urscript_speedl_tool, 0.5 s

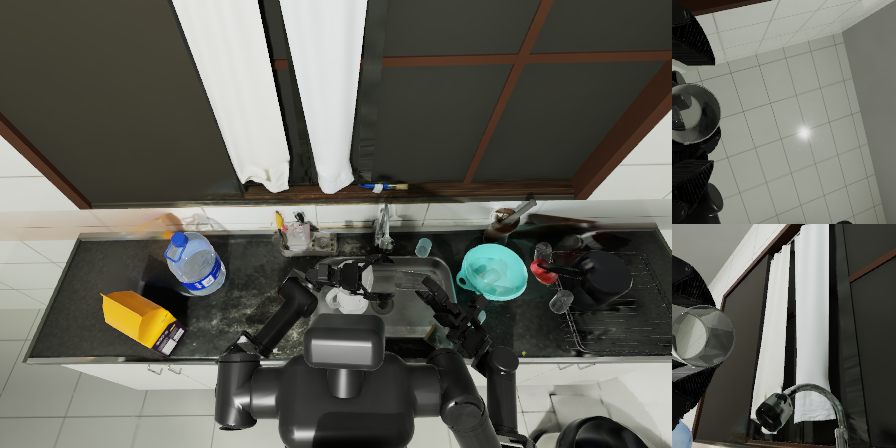R 236 1002 438, -65 -45 61, -33 89 31, 51. L 151 966 434, 95 -28 -17, -7 31 -95, 83. Camera 1321, -2 84 54, 100 2 0

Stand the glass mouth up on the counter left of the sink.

speedl(in_tool([0.000, 0.002, 0.000, 0.00, 0.00, 0.00]), a=5) # right
rq_move(233) # right
speedl(in_tool([-0.010, 0.000, 0.008, 0.00, 0.00, 0.00]), a=5) # left
rq_move(53) # left
